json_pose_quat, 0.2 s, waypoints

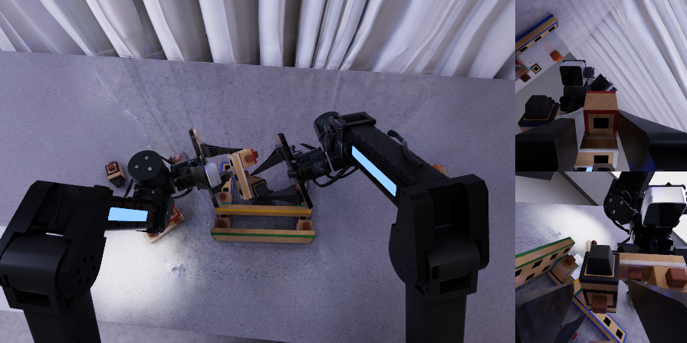R 385 3 138, -26 91 -31, 71 40 58, 53. L 443 49 149, 38 -93 -4, 75 28 60, 31. Camera 150 -6 709, 42 3 -91, 2 -100 -2
{"right": {"position": [0.385, 0.003, 0.138], "rotation": [0.328, -0.252, -0.770, -0.486], "gripper": 0.053}, "left": {"position": [0.443, 0.049, 0.149], "rotation": [0.668, 0.571, 0.439, -0.184], "gripper": 0.031}}

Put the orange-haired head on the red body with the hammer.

{"right": {"position": [0.389, -0.012, 0.144], "rotation": [0.329, -0.254, -0.769, -0.485]}, "left": {"gripper": 0.017}}
